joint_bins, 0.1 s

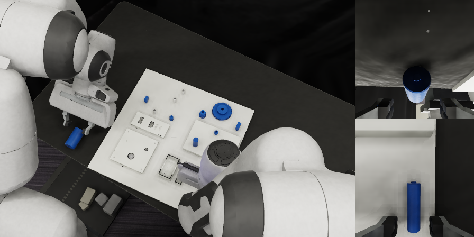R joints 20 23 10 -152 -23 172 90, 319 -26 22, -4 -1 -100, 11 -99 0, 34. L joints 13 30 9 -133 9 112 54, 281 411 47, -78 -9 -62, 12 -99 0, 49. Camera 37 -89 1035, 38 23 -89, 52 -86 0

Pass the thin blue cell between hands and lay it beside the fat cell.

128 128 127 128 128 128 128 107 128 126 128 128 128 126 128 159
